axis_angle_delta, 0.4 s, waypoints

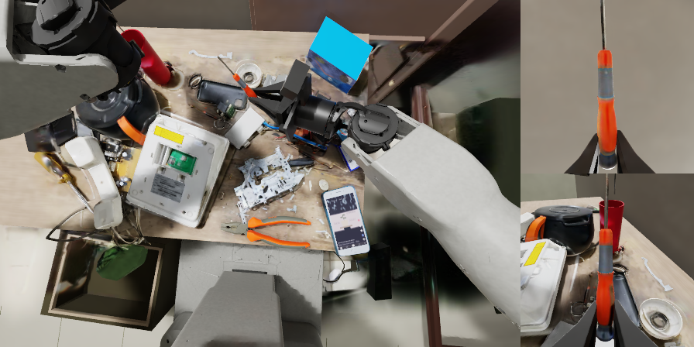R 511 -16 126, 34 92 -22, 94 -35 1, 13. L 619 251 267, 76 59 -28, -62 79 -1, 13. Camera 328 -53 514, 10 5 -99, 7 -100 -4

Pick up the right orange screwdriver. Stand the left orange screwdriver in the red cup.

right rotation: 0.04 -0.03 1.00 0.1; gripper: 0.0
left position: -0.4 -0.1 -6.8; rotation: -0.65 0.68 -0.34 0.5; gripper: 0.0
